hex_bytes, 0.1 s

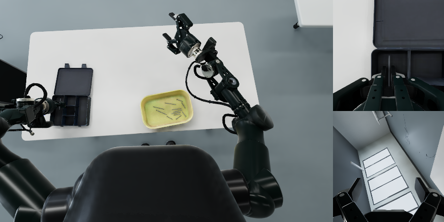R 1 668 464, -64 11 76, -29 88 -37, 88. L -554 913 186, -13 95 27, 99 14 0, 12. Camera 935, 0 99 16, 100 0 0

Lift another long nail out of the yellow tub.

8008008008008008000008207FE7867EA80A84DDDF
